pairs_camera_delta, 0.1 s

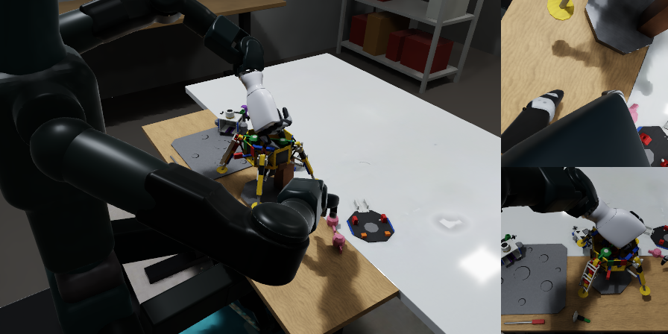R 124 129 991, -21 51 84, 57 -63 53, 49, tips -27 45 215, -21 108 209, -28 67 143, -46 80 131, -69 90 130. L 81 -58 1045, 50 74 45, -25 62 -75, 38, tips 6 64 219, 1 121 214, 16 74 153, 34 84 140, 58 94 142. Camera 747, -1 -81 -58

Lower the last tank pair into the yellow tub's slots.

R: position x=+29 y=-13 z=+18 rotation rx=-3.4 ry=+1.6 rz=+0.3 grip=+8 thumb thumb_x=+0 thumb_y=+0 thumb_z=+0 index index_x=+0 index_y=+0 index_z=+0 middle middle_x=+0 middle_y=+0 middle_z=+0 | L: position x=-2 y=-6 z=-3 rotation rx=+0.0 ry=+0.0 rz=-0.2 grip=+8 thumb thumb_x=+0 thumb_y=+0 thumb_z=+0 index index_x=+0 index_y=-1 index_z=+0
